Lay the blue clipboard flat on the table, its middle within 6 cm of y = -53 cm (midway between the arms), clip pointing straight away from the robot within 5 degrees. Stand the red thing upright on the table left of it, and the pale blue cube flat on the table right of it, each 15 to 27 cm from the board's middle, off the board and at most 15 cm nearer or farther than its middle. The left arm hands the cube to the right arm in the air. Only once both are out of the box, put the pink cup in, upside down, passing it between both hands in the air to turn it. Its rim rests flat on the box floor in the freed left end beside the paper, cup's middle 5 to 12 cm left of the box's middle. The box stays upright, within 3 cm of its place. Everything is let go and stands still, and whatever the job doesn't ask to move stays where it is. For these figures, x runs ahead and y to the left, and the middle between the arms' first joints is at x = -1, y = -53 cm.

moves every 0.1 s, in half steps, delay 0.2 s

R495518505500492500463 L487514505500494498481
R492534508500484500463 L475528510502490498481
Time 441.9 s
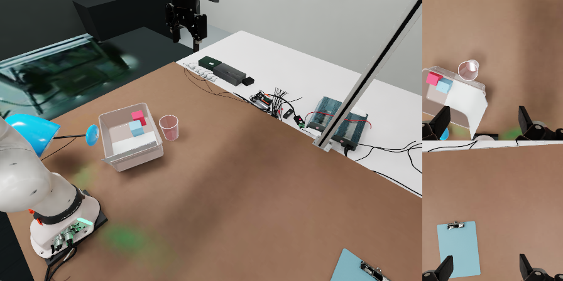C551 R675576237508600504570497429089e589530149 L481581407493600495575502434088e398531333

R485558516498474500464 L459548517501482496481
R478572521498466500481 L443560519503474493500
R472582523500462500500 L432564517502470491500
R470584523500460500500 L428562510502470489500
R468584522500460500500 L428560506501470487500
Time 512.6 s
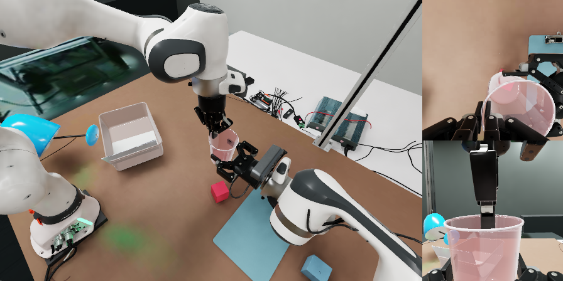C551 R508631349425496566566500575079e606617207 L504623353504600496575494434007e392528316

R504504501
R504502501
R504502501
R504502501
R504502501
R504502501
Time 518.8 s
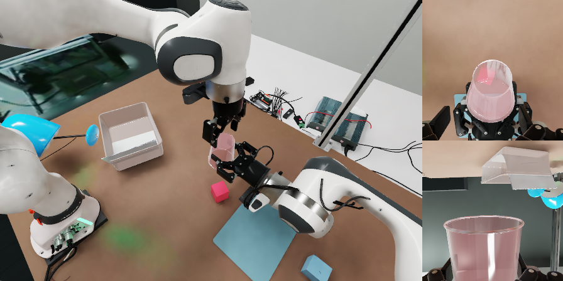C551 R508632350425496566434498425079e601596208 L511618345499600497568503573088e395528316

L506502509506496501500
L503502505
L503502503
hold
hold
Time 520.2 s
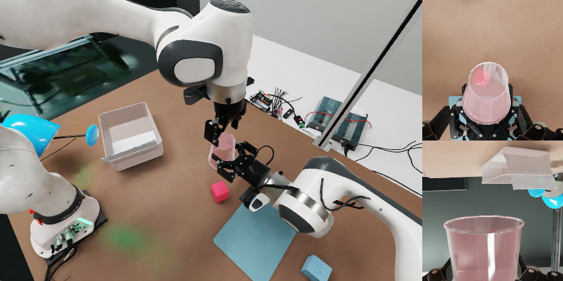C551 R509632350425496566434498425079e601596208 L512618346500600500566500575088e396529316

hold
L496512501499500506500
L495524503500500510500
L495532503500500510500
L498532500499500506500
L498528498
L498518498
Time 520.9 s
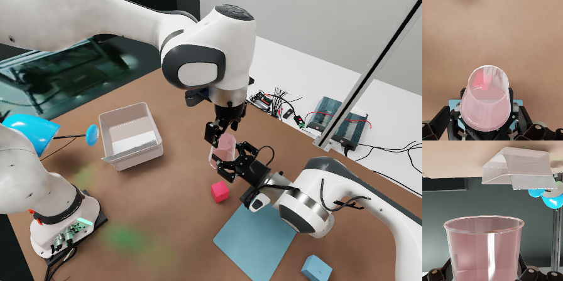C551 R509632350425496566434498425079e601596208 L512621347496600501567502575088e397529317

L500514500
L500516500
L500518500
L500520498
L498518498
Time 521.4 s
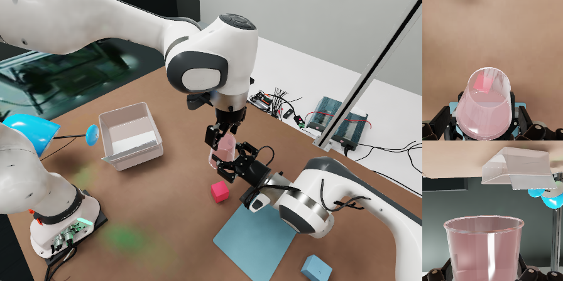C551 R509632350425496566434498425079e602596208 L512624347494600500567504574088e399530319

L496514499
L496510499
L496508499
L496508499
L493506497
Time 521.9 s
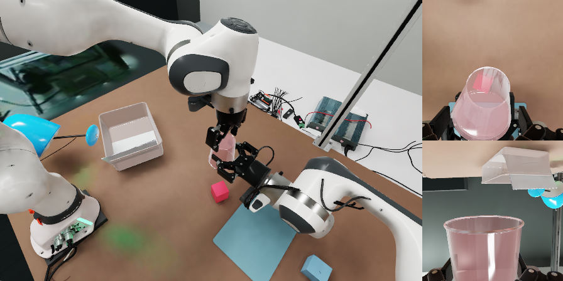C551 R509632350425496566434498425079e602596208 L512626347494600500567504574088e400530320

L493502497502500500460
L493498497502500500460
L494494499502500500460
L496494501502500500460
R496498499 L494494501502500500460
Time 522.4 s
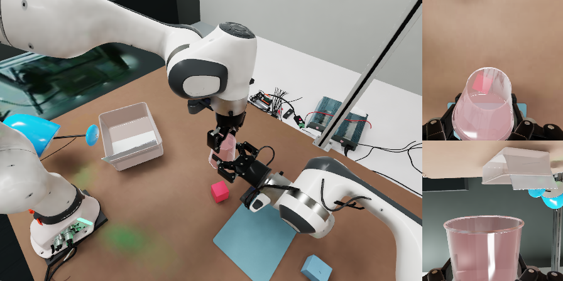C551 R509632350425496566434498425079e602596208 L512627347495600500567503575072e400530320

L496496501502500500460
L496496501
L497498503
hold
R500504502
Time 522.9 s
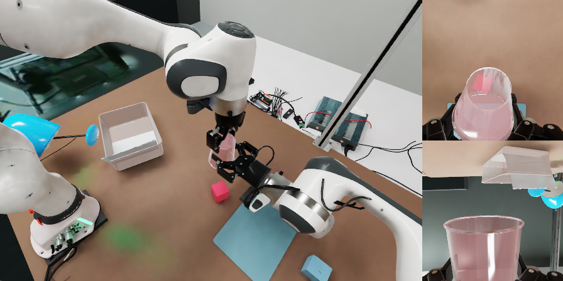C551 R509631350425496566434499425079e602596208 L511627346495600501566503575072e399530319

R500504502
R500504502
R500504502
R500504502
R500504502
R500504502
R500504502
R500504502
R500504502
R500504502
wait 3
R500502502500500500514
R500502502500500500510
R502502502500500500510
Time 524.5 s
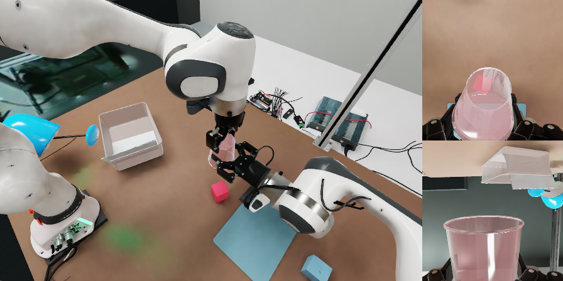C551 R508631349425496566434499425079e602596208 L511627346495600501566502575072e399529319

R502502502500500500506
L504500489
R496494501 L506500482
R496494501 L506500482
R496494501 L507500484
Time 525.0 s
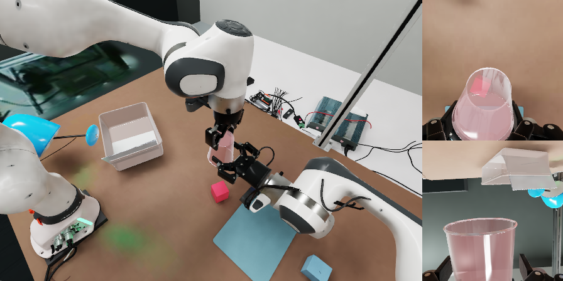C551 R509633350425497566434497425088e602596208 L511627349495600502566502575072e399529319

R498496500 L505500487
L504500491
L503500495
R514498489 L488500509
R527498475 L472500523
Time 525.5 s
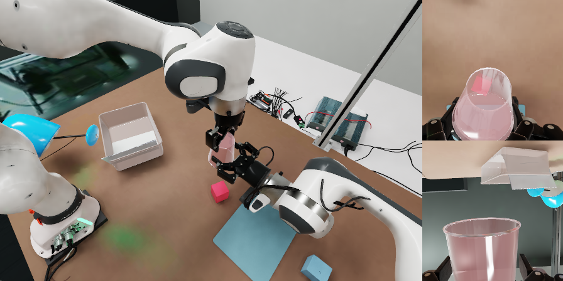C551 R509632350425496566434497425088e602596208 L511627347495600502567501574072e399529319

R548500459 L451492540
R566500438 L430484555
R575500424 L417474558498502498490
R577498415 L410466555
R574496410 L404470548498504500490
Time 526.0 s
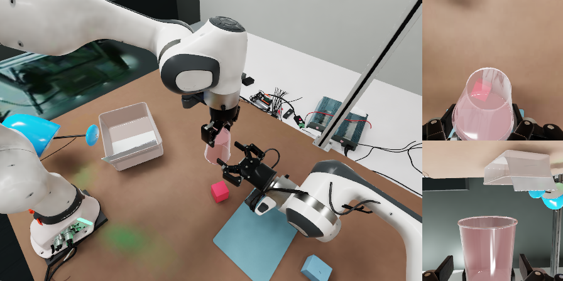C551 R514633347426496567433499426088e607596205 L507626353495600502567502574072e396529317

R569496407 L401476545
R557496416 L401486545498506502490
R549496424 L403494544497508503490
R528494442 L403498544496508501490
R511494459 L405498544496508501490
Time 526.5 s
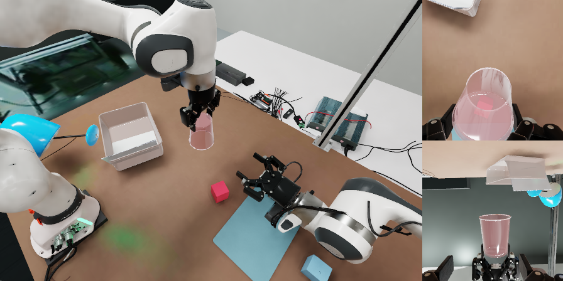C551 R529634336426495567433499426088e621594196 L492621364496600502569501573072e387527311

R499494469 L403498544496508501490
R495492477 L405498544496508501490
R498492482 L405498544496508499490
R504494489 L407498541496506499490
R509498494 L407500541496506499490
